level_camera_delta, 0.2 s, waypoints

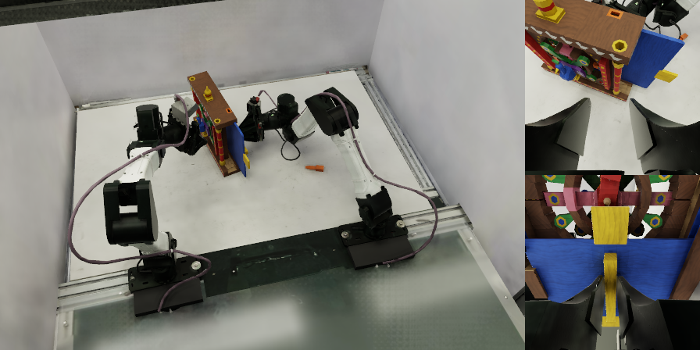R -85 1035 995, -98 1 -19, 1 100 0, 14. L -193 941 896, 63 34 70, 75 0 -67, 50. Camera 1148, 0 78 62, 100 0 0

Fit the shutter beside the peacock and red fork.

R487500530500502501486 L500500500500500500501
